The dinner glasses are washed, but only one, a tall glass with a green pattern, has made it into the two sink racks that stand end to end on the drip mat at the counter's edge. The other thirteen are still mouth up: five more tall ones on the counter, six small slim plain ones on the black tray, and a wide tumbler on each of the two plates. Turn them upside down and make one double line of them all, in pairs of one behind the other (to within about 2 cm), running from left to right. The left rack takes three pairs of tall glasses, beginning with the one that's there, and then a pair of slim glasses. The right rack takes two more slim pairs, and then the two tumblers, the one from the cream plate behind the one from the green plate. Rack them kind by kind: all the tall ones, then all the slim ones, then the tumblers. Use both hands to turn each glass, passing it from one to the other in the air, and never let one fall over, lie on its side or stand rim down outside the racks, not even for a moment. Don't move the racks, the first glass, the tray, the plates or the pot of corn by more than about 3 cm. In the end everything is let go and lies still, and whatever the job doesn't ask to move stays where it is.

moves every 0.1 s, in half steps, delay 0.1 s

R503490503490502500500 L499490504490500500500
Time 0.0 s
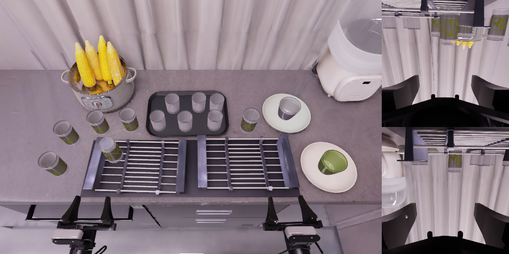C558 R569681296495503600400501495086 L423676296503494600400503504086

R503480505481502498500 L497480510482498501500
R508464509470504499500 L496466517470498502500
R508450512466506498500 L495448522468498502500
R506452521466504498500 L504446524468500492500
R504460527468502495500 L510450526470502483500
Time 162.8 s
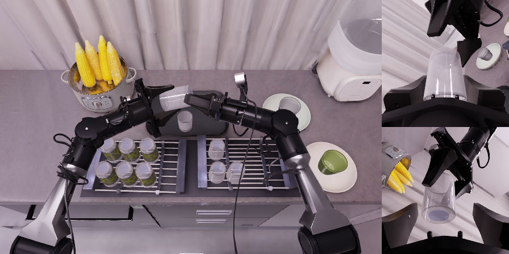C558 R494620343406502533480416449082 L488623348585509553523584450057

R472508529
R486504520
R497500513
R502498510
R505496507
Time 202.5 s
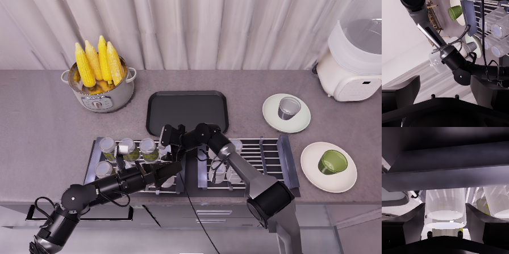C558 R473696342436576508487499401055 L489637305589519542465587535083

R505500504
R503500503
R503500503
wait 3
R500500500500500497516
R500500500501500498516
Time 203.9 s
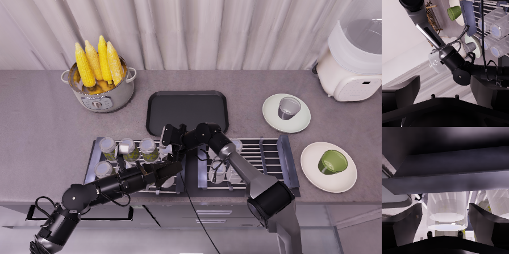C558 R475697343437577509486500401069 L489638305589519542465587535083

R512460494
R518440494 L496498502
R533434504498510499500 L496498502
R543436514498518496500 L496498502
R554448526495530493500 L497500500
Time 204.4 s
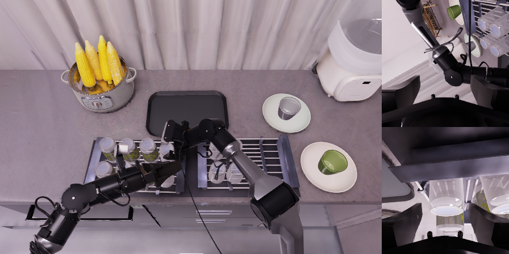C558 R478688343437577510482498402069 L488638305588519543464587535083

R560456534492536494500 L496500499
R565462537492542494500 L496498499
R571466540494546495500
R574468542495548493516 L497498497
R577472542495550493516
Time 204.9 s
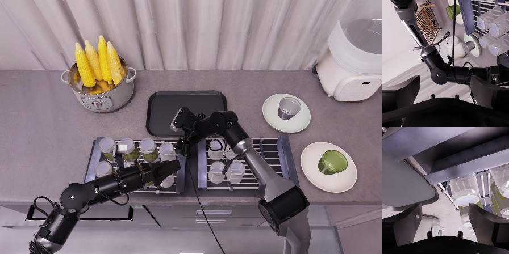C558 R491681350445581522455494411077 L487638306588519543464587535083

R580478541495552493508 L498498499
R581478543497552495500 L498498499
R585480541498552493500 L497496500
R587482539498552493500
R589486536499552492500
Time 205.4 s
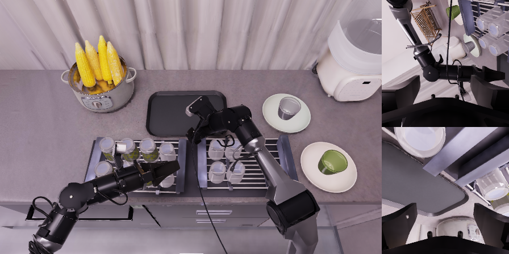C558 R506678356458584534427492432085 L487638306588519542464586535083

R590488535499552492500 L499498502
R593490532502552491500
R595492528502552491500
R598496525502552491500
R599496524503552490500
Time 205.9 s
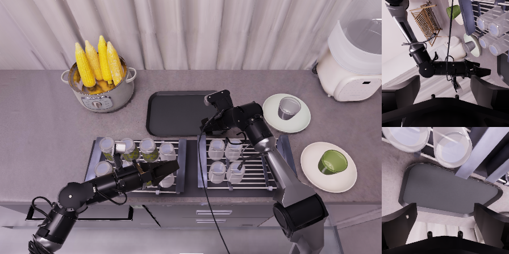C558 R521675360474586543408492461085 L487638306589519542465587535083

R600498522504554488500
R601500518504554488500
R602500513504552488500
R605502510506552487500
R605504508507552485500
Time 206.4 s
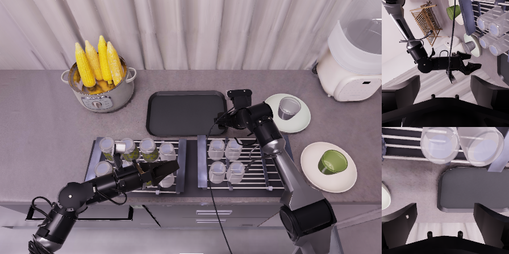C558 R538676361493588548400494496085 L487638306589519542465587535083

R607504504507552485500
R605506500508550483500
R608506497509550482500 L501500498
R607508494508550481500
R607508492509550479500
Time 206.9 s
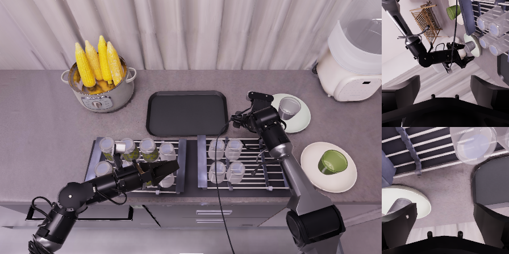C558 R554678358513587547405497530085 L487638306589519542465587535083

R608508487509550479500 L503500500
R609510480508550478500 L504500498
R610512476509550476500 L504500498
R611514471509550476500
R609514467509548474500 L502500501
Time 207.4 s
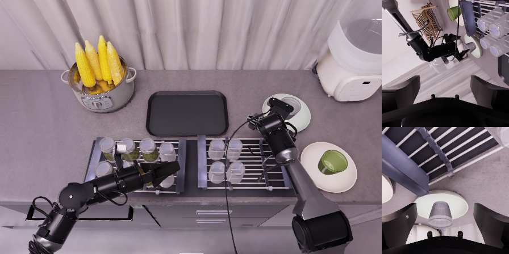C558 R570681353532585542421499561085 L487638305589519542465587536083

R609514464509548474500
R586506477505532475500
R585508474504532473500 L502500501
R590510468504534473500
R582508471501528473500
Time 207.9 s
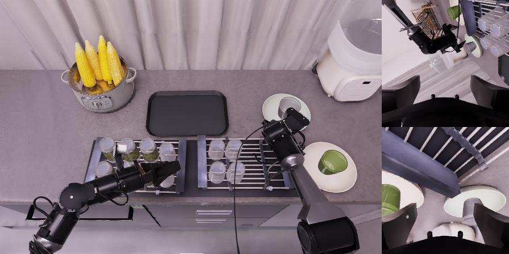C558 R582685346546582535440499580085 L488637305589519542465587535083

R586510467503530471500 L501500498
R591512461503532471500 L503500500
R583510464501528470500 L503500500
R587512462501528470500 L503500500
R586512464501526470500
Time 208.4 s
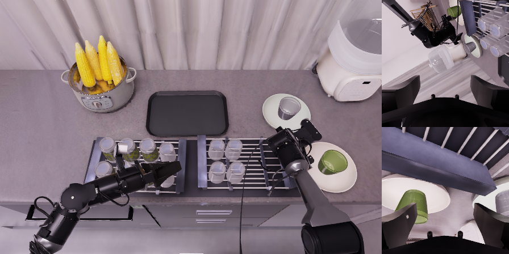C558 R591689339555579527458497591085 L488638305589519542465587535083

R587514465501526470500 L503500500
R580510472501522470500
R572506478498516470500 L503500500
R566502482497512472500
R561498485494508472500
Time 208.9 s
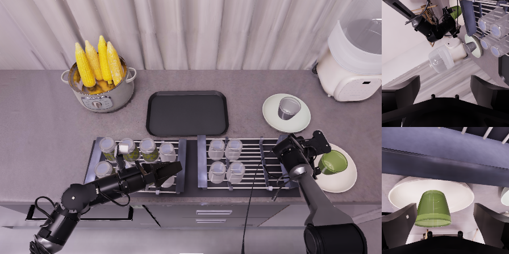C558 R601693332562576520477494597085 L489638305589519542465587536083

R556498488493506474500
R552496490493504474500
R549496491493502474500 L501500498
R546496491491502472500
R546496491490502474500
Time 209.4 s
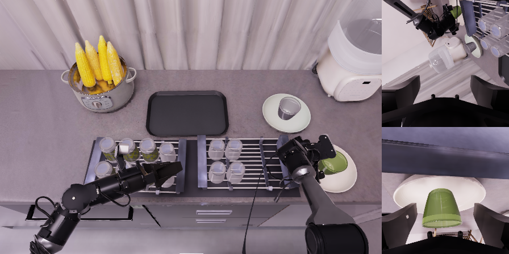C558 R605695330565574517483492598085 L489638305589519542465587536083

R545494492490500474500
R541494494489498476500
R537492496489496476500
R535490498489496476500
R534490499489496476500
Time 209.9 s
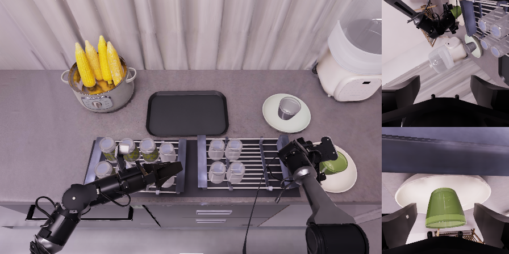C558 R607696329565574516485492598085 L489638305589519542465587535083

R534490499489496476500
R532490498489496476500
R530490498489496478500
R525492497490498481500
R518492499493498487500
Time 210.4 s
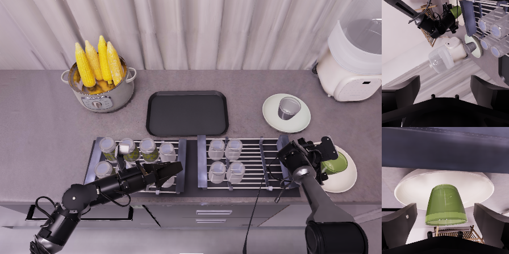C558 R609695329570570515483496598085 L489638305589519542465587536083

R513492500496498489500
R507494501
R503496500
hold
hold
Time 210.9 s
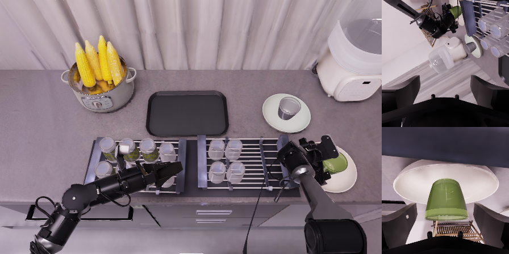C558 R611694329573567514482498598085 L489638305589519542465587536083

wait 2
R523516506
R548532511
R548530511
R546530514
R543528514
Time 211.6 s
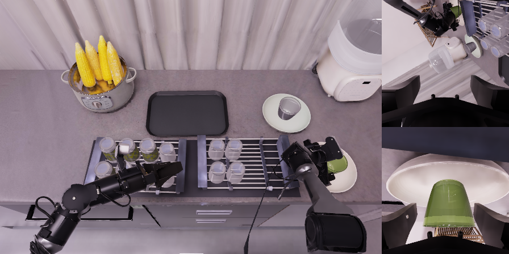C558 R618699329573567513483500599085 L489638305589519542465587536083

R538526513
R532522511
R518512509 L500500503
R509504508 L502500504
R502498504 L504500508
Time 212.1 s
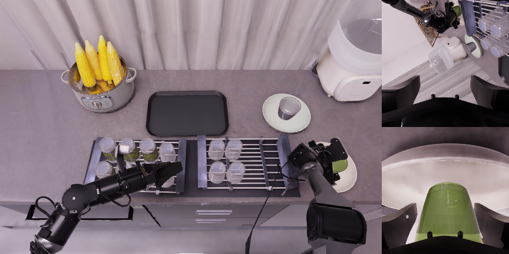C558 R624703331573567513482500598085 L489638305589519542465587536083

R500496503 L504498511
R500496503 L506498515
R500496503 L507500516499502502500
R500496503 L507500516
L507500516
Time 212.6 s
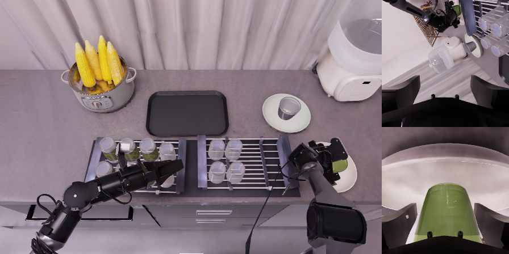C558 R624703331573567514482500598085 L489637307589519542464587535083

R499496502502500501493 L506500515
R499496502502500501493 L506500515
R499496502502500501477 L506500515
R499496502502500501480 L509500515
R500496500500500500489 L509500515
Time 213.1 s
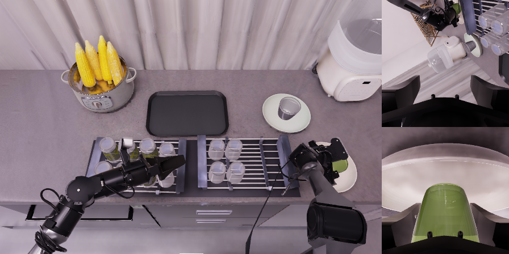C558 R624704331573567514482499598071 L491638309588520542464586535083

R500496500500500500489 L510498513
R503484503501500498489 L510496513498504499500
R505470504503498497490 L510496513
R505444504 L511496512
R505422504 L510496510
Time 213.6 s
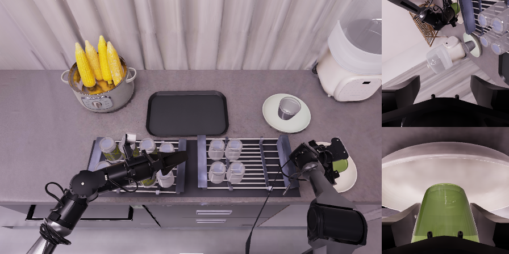C558 R624702331572568514481499598072 L492638312588521542464587534083

R485420503507502503490 L511494509
R465430502510504513490 L512494510
R439446505517506524490 L514494509
R423456509519504531490 L514492509
R413462512522504536490 L512492510
